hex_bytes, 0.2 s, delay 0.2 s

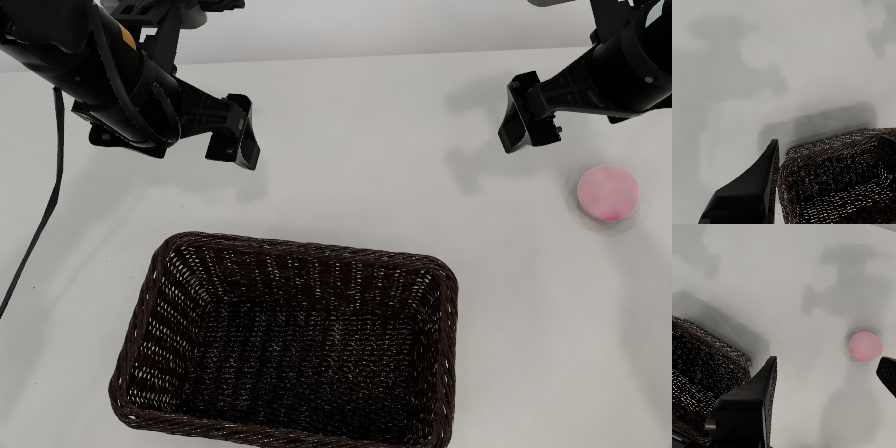R 175 388 324, -22 94 26, 93 12 36, 100. L -139 404 320, 24 94 22, 94 -18 -29, 89. Camera 592, -4 86 51, 100 5 0

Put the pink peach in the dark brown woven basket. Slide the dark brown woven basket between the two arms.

7A590E8D57AD7C68660006AD79B82181579379F3F0
